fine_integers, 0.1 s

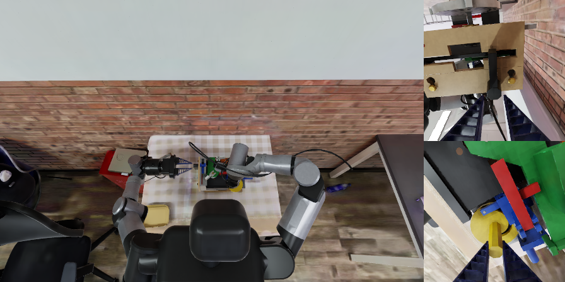R 329 -129 220, 0 -1 -100, 89 -46 0, 18. L 408 105 236, 1 -100 0, 100 1 8, 27. Camera 25 -4 1296, 45 0 -89, -1 -100 0
32939,-12946,21997,26768,16289,-98,1842,40815,10486,23636,12382,11574,-11465,2712

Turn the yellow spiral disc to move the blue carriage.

33038,-12942,22022,26926,16047,-90,1157,40799,10460,23630,12374,11574,-11457,2748
